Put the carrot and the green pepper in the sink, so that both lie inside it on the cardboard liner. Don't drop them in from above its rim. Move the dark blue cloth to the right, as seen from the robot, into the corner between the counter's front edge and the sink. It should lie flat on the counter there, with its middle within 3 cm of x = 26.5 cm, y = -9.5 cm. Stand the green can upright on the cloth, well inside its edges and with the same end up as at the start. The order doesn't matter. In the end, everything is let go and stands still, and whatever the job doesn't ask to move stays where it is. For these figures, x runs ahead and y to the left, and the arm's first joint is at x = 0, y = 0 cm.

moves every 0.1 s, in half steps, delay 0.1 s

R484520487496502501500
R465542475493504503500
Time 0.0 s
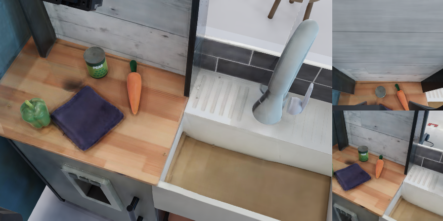C559 R469595357526565572594500466073

R453562461489508504500
R449582452485512508500
R455586453483514508500
R457586451483516508500
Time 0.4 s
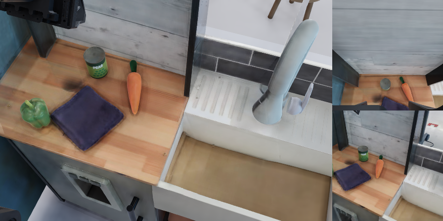C559 R461601353525567570594500466073

R455584451485518506500
R455582449485518506500
R457584449485518506500
R459584447485520506500
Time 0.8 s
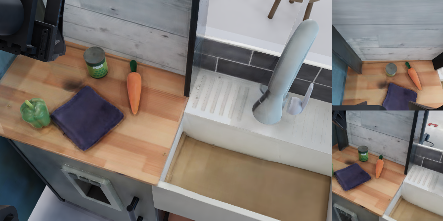C559 R453612346526572564593500463073

R457584447485518506500
R457584447485518506500
R463578448485518506500
R471572451485518504500
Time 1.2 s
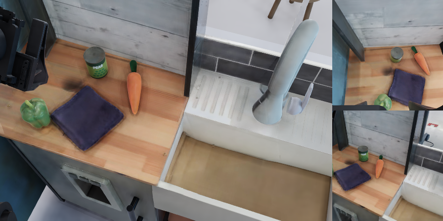C559 R444622340526576559591500459073

R478562458488518502500
R489546468490516500500
R493544469490514500500
R493546469490510500500
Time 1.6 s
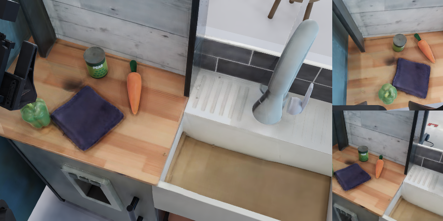C559 R439627337527578556589501455073

R493550467488508500500
R495546469488508498500
R494540473490508499500
R496540473488508498500
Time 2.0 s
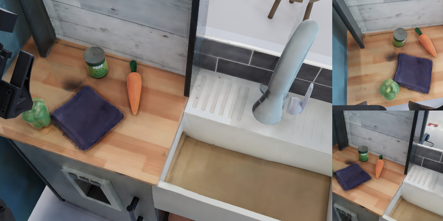C559 R437630335527579555588502453073

R498542471488506498500
R499544469486506498500
R500540472488506498500
R504534476488504496500
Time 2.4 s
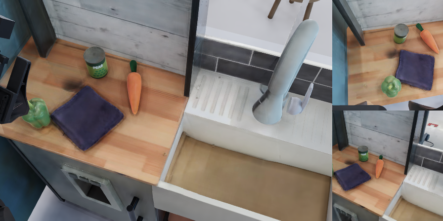C559 R435632334527580554588503452073

R508532477488504496500
R508530477488504496500
R508530477488504496500
R508530477488502496500
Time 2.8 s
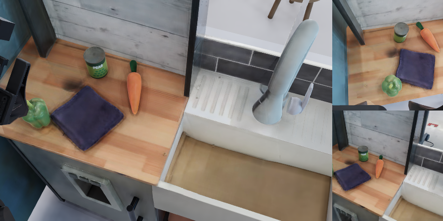C559 R435633333528580553587502451073

R507524483492502497500
R503512490
R501504496
hold
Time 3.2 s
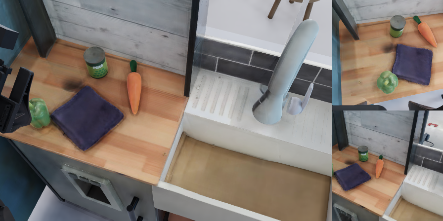C559 R436636331529582550587499450073

hold
hold
R505524509
R509544520
R515556524
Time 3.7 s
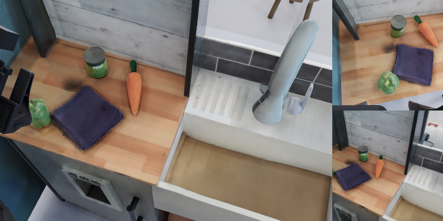C559 R435638332529581550586500450073

R517550521
R514540516
R508528513496496501500
R506522511
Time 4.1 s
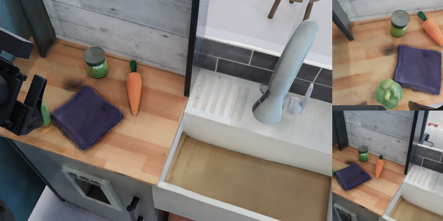C559 R438646335531581549586499449073

R506518513
R506516513
R506514511
R506514511
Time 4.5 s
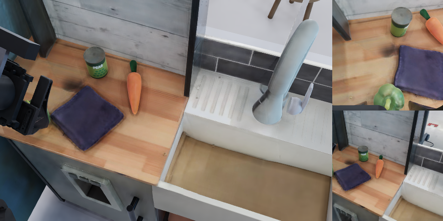C559 R439650337531582549586498449073

R506514513
R504514511
R503508507
R501504504
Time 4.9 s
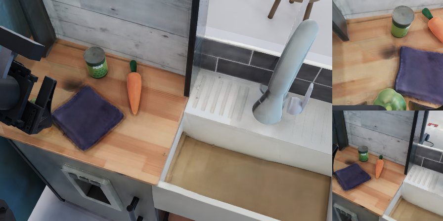C559 R439652338531582549586498449073

R501500506
R501500506
R501500506
R501500506
hold
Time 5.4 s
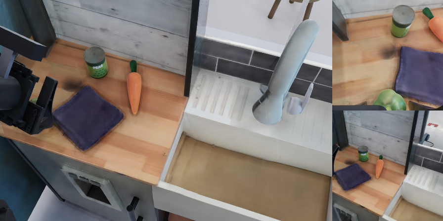C559 R440652338530582549586498449073

hold
hold
hold
hold
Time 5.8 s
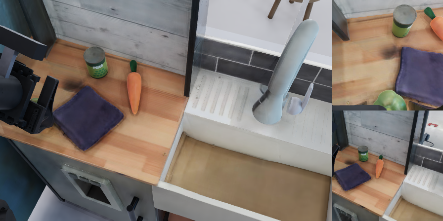C559 R440652339529582549587499450073

R500498502502500500492
R500498502502500500492
R500500500500500498483
R502500498500500498483
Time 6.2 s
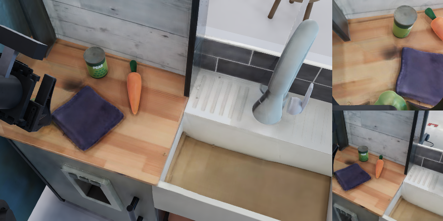C559 R440652339529582549587499450059

R502500498500500500483
R502500498500500500483
R500500498500500500483
R500500498500500500483
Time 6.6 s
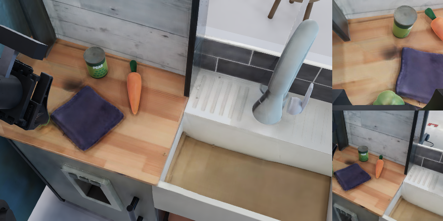C559 R440652339529582549587499450044

R500500498500500500492
R500500498500500500492
R503474490500500500492
R507448483
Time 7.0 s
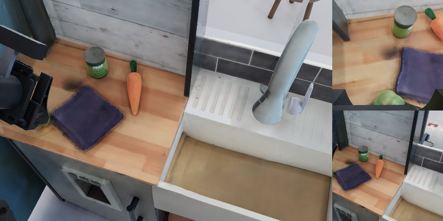C559 R440652338529582549587499451043

R531446484506508499490
R553448498514514498490
R563460497513516496490
R569476484507516495490
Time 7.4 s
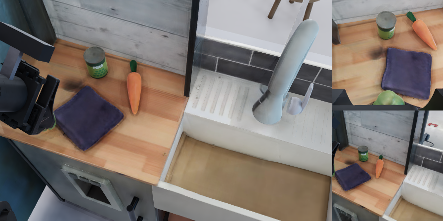C559 R446646334533581548583499445043

R573490475503514496490
R573496471503512496490
R571494472503510496490
R572492476505508497490
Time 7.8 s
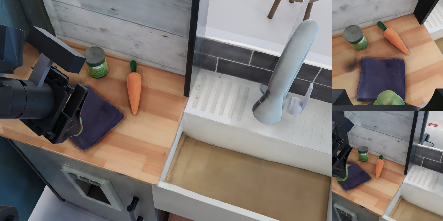C559 R460644329541579545575498434043

R570492480505508497490
R568494478505508497490
R568494478505506497490
R568492478503506496490
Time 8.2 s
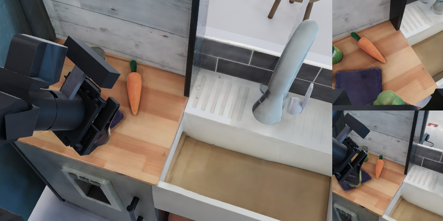C559 R473644324547577542568499426043

R568492480503506496490
R561494483503506496490
R554494488502504498490
R544494492502502498490
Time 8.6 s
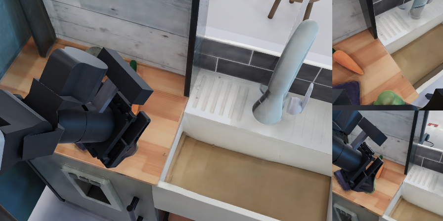C559 R485644319553575539560498420043

R528492502
R527488506504498499490
R527486506504500499490
R531484507505502497490
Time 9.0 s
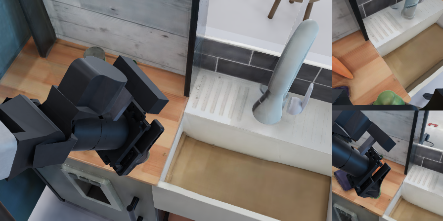C559 R490645316554576537558498419043

R529480510507500495490
R529478510507500495490
R529478510507502497490
R529478510505502497490
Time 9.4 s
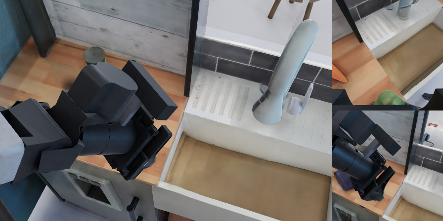C559 R492645315554576536557499418043

R530476513507500495490
R528472516507500493490
R523472520507498493490
R519472519505498495490
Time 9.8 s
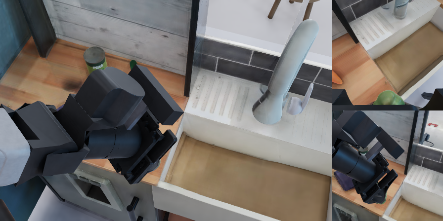C559 R494646314555576536555499417043

R519472519505498495490
R519472519505498495490
R517474519505498495490
R512480514
R505490507
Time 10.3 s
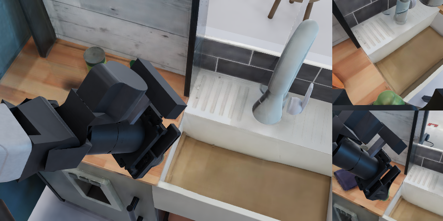C559 R496643316556574537556499417043

R501496504
hold
hold
hold
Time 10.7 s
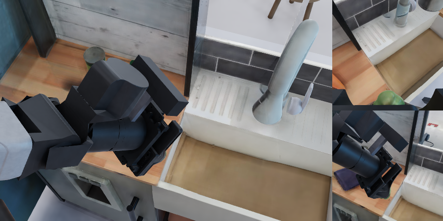C559 R497643316556574538556499417043

hold
R526502488502498500490
R554506478504498501490
R547504481
R549504483504492501490
R558504480506488501490
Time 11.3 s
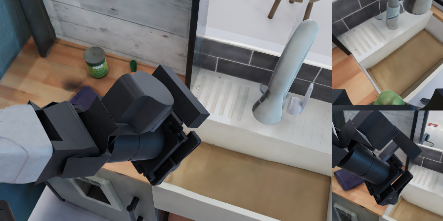C559 R503644313556574538555501416043

R575504471508490501490
R549502483506488499490
R546502487506486499490
R555504484506486499490
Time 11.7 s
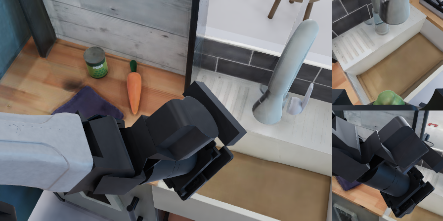C559 R514645308554574541556504418043

R575506473506490499490
R551504481504492499490
R553504486506490499490
R561506487506490499490
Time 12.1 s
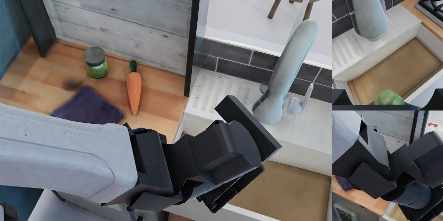C559 R524646305552573544559507420043

R578510477506490499490
R551508483504492501490
R550512489502490502490
R558516493499488506490
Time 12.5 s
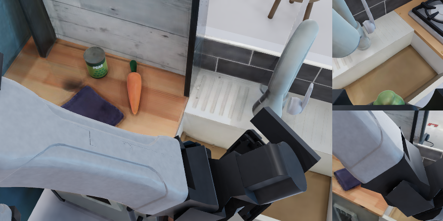C559 R535647302551572548562509422043

R576520489497488508490
R552514488497492504490
R554518494498490502490
R557528500497488506490
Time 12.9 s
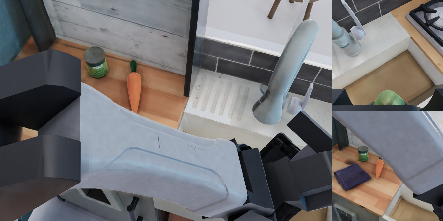C559 R546649302545574550566510425043

R571538501495486507490
R558556505491486505490
R547568511488484500490
R528566514488484500490
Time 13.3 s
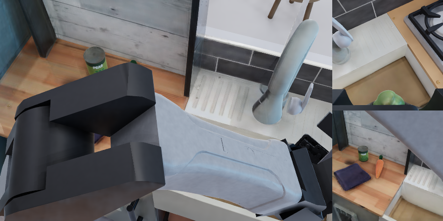C559 R557655303540576551570511430043

R514572516486486500490
R507570523486486500490
R505566523486488498490
R504554515488490498490
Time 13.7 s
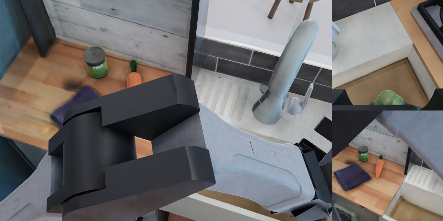C559 R560665306535579551576508435043

R503546509488494498490
R507540507490496499490
R505536507490496499490
R501534506490496500490
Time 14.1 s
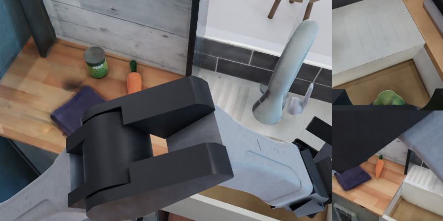C559 R561671308534580550578505438043

R499532506492496501490
R501532504492496499490
R499532504492498499490
R499532504492498501490
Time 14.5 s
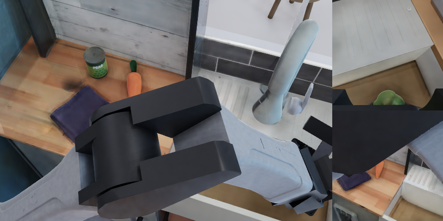C559 R562674309533581549580503440043

R497526504494498501490
R498522502494498501490
R496516499
R496516499496500501523
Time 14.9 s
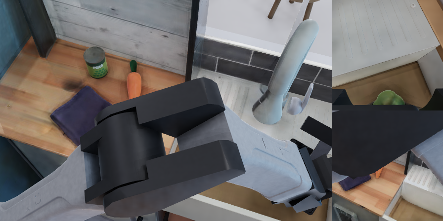C559 R562675310533581548581502441043

R494516499496500501523
R494516499496500501516
R494516499
R494512499
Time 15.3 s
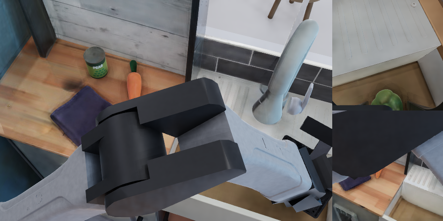C559 R562676310533582548581502441067

R496508499
R496504499
R494504499
R494504499
